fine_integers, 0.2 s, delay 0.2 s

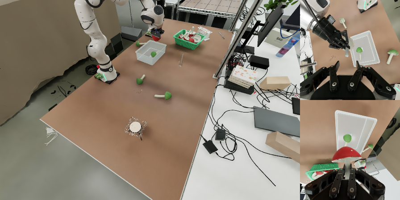R 291 -3 297, -28 57 -77, -96 -13 26, 18. L 278 75 396, 15 -31 -94, -93 29 -25, 65. Camera 851 -1144 874, -31 51 -80, 87 48 -2
29107,-320,29726,-19883,19028,9366,1813,27764,7531,39609,17684,-24758,5325,6486

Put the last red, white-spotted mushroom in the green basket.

29137,-337,29726,-19935,18951,9354,4,27730,6179,39702,17863,-24477,5292,6489
